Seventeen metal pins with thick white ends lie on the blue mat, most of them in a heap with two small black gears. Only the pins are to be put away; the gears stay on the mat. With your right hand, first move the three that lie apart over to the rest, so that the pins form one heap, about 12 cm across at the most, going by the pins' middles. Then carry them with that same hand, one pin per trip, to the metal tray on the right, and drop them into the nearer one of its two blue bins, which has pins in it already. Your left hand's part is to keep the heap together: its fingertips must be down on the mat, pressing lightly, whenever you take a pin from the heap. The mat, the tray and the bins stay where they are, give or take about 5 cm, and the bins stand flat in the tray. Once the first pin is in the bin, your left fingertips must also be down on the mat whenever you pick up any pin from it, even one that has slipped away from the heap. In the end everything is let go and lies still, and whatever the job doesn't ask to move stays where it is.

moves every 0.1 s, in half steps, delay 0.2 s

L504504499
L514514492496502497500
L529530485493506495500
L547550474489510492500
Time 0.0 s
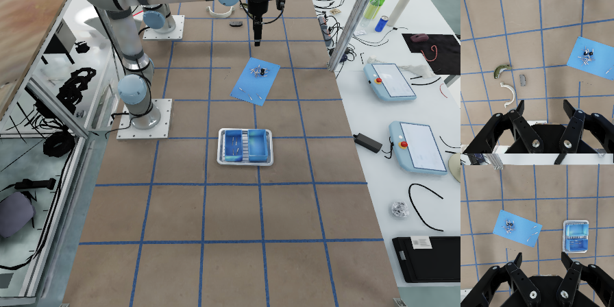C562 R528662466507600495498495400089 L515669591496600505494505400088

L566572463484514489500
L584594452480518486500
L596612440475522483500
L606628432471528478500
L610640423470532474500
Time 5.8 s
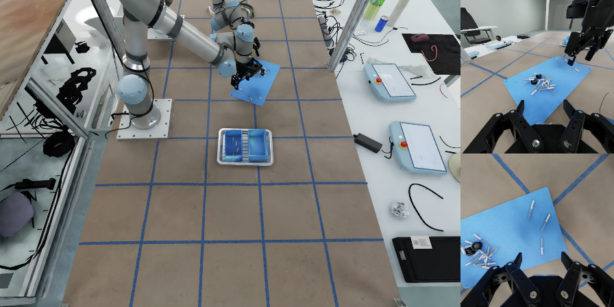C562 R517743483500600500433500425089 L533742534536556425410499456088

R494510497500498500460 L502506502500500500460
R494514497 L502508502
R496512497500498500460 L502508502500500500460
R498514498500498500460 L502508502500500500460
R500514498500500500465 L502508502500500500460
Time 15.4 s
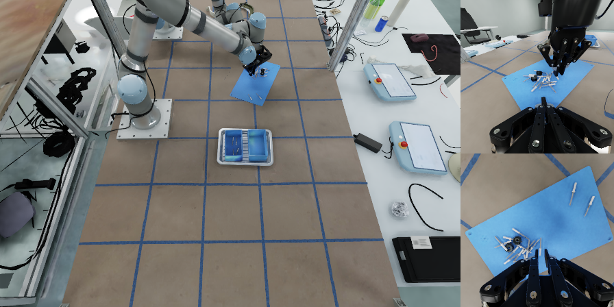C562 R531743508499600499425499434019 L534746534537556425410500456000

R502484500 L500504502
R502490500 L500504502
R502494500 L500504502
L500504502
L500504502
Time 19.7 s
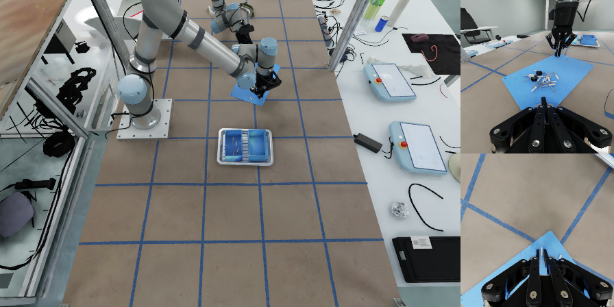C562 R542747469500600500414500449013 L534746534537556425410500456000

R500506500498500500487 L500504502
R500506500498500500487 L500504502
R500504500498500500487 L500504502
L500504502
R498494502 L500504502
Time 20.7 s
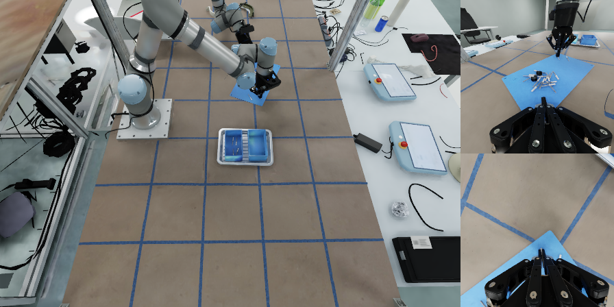C562 R541747469500600499414499449005 L534746534537556425410500456000

R502466500 L500504502
R502476500 L500504502
R502484500 L500504502
R502490500 L500504502
R502494500 L500504502
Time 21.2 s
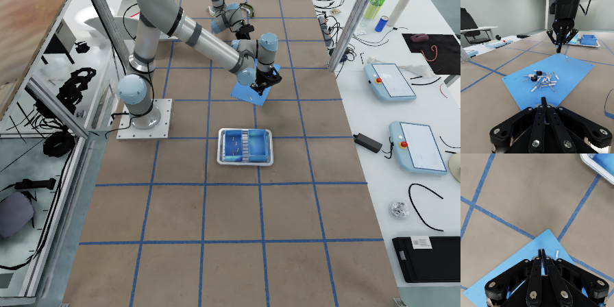C562 R541742469500600499414499449005 L534746534537556425410500456000

L500504502
L500504502
L500504502
L500504502
L500504502
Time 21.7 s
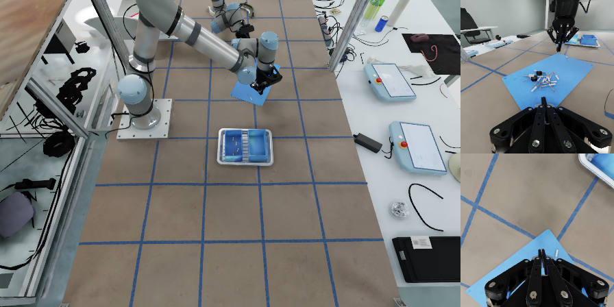C562 R541741469500600499414500449005 L534746534537556425410500456000

L500504502
L500504502
L500504502
R509502538500490500496 L500504502
R525502629500470500496 L500504502
R533500720500450500496 L500504502
R528500702500454500496 L500504502
R518500699500456500496 L500504502
R509500638500470502496 L500504502
R504502588500480502496 L500504502
R501502549500488502496 L500504502
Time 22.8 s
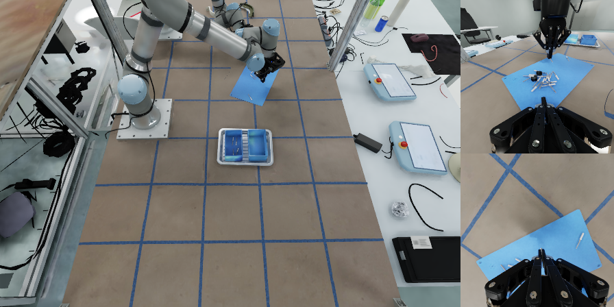C562 R545741493500600500425500433005 L534746534537556425410500456000

R500500524500494500496 L500504502
R500500512 L500504502
R499500506 L500504502
L500504502
L500504502
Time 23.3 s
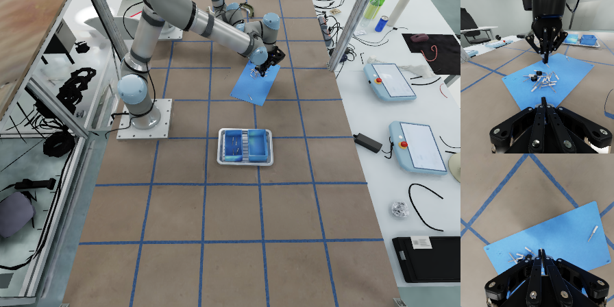C562 R546741502500600500430500429005 L534746534537556425410500456000

L500504502
L500504502
L500504502
L500504502
L500504502
L500504502
R500512500 L500504502
R500522500 L500504502
R500532500 L500504502
R500536498 L500504502
R500532498 L500504502
R500528498 L500504502
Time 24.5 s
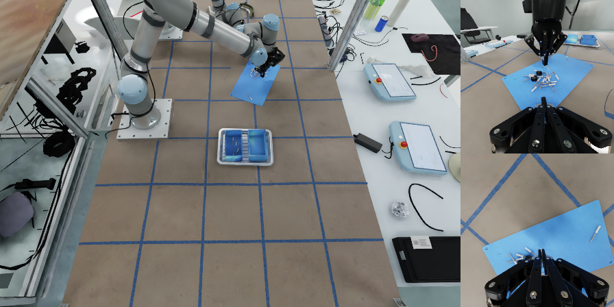C562 R546744502500600500430500428005 L534746534537556425410500456000

R500526498 L500504502
R500520498500500500514 L500504502
R502514498500500500507 L500504502
R502510498500500500507 L500504502
R502506498500500500507 L500504502
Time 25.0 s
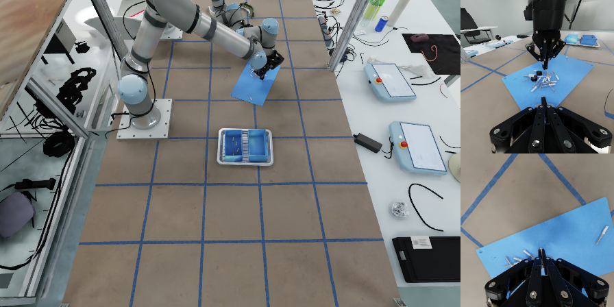C562 R546747502500600500430500428005 L534746534537556425410500456000

R502494500500500500495 L500504502
R500482500 L500504502
R500470498500500500507 L500504502
R502458498500500500507 L500504502
R504448499500500500507 L500504502
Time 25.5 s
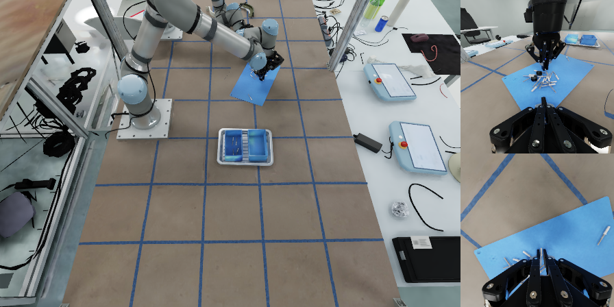C562 R545748502500600500430499428011 L534746534537556425410500456000

R504452501500500500507 L500504502
R504462501 L500504502
R504474501 L500504502
R504482501 L500504502
R502488500 L500504502
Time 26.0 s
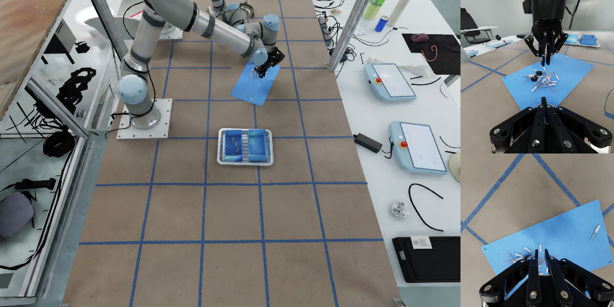C562 R545742502499600500430499428019 L534746534537556425410500456000

R502492500 L500504502
R502496498 L500504502
L500504502
L500504502
L500504502
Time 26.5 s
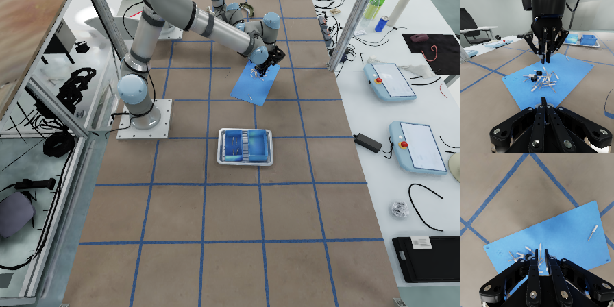C562 R546740502500600500430500428019 L534746534537556425410500456000

L500504502
L500504502
L500504502
L500504502
L500504502
L500504502
L500504502
L500504502
R492500478500506500500 L500504502
R474498422500524500500 L500504502
R444500353500546500500 L500504502
R411502299500564500500 L500504502
R390506280500572500500 L500504502
R392508311500564500500 L500504502
R418508369500546500500 L500504502
R445506421500528500500 L500504502
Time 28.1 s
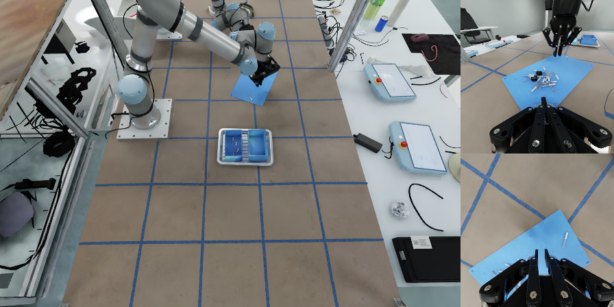C562 R536740477500600500414500450019 L534746534537556425410500456000

R469504460500514500500 L500504502
R483502481500506500500 L500504502
R491502492 L500504502
R494502497 L500504502
L500504502
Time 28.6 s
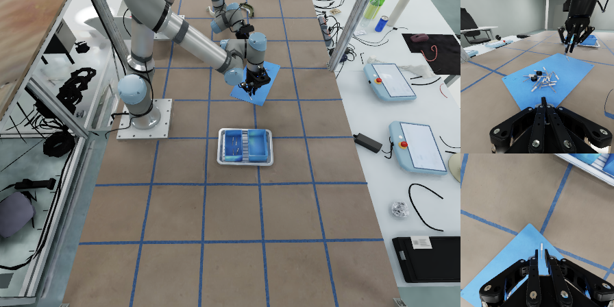C562 R529741467500600500408500460019 L534746534537556425410500456000

L500504502
L500504502
L500504502
L500504502
L500504502
L500504502
L500504502
R502508500500500500495 L500504502
R502518500500500500495 L500504502
R502528500500500500495 L500504502
R500536500 L500504502
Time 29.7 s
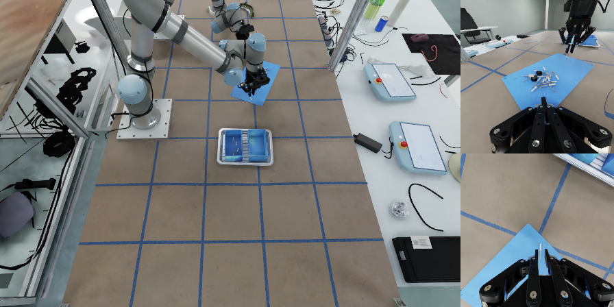C562 R529741467500600500408500460018 L534746534537556425410500456000

R498538500 L500504502
R498536500 L500504502
R498530500 L500504502
R500524500 L500504502
R500518500 L500504502
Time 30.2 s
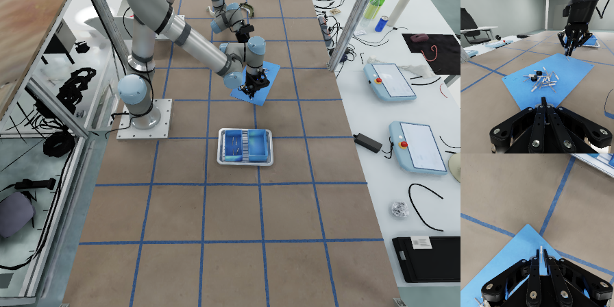C562 R529746467500600500408500460013 L534746534537556425410500456000

R500512500 L500504502
R500510500 L500504502
R498506500 L500504502
R498506500500500502487 L500504502
R498504500500500502487 L500504502
